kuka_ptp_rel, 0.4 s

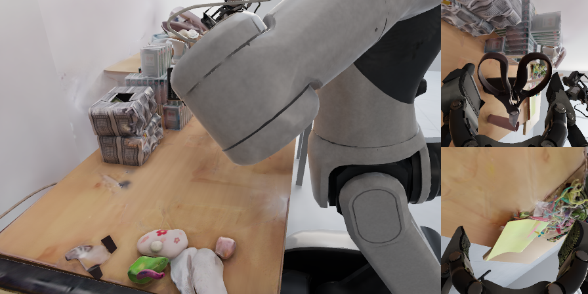R joints -93 39 79 -114 -9 -11 48, 376 -493 254, 26 -30 -92, 69 -61 39, 116. L joints 25 -43 11 -132 -53 14 52, 364 0 235, 76 -55 -34, 10 -42 90, 83. Camera 132 714 484, 18 -85 -50, -98 -22 1

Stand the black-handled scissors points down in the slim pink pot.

R: GRIP(116.5)
L: PTP_REL {A1 -3.75, A2 -5.48, A3 2.94, A4 4.76, A5 24.21, A6 -2.68, A7 -10.72}
L: GRIP(42.8)
